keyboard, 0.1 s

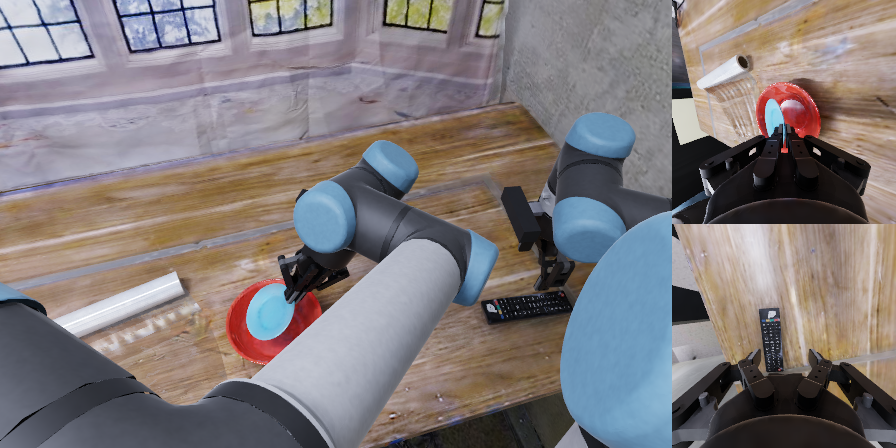R 342 685 474, 1 100 -1, -8 1 100, 75. L -67 678 415, -49 86 -15, 82 51 25, 4. Camera 793, 0 77 64, 100 0 0

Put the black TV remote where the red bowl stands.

R> d2 f10 s7 q1 L> f11 x4
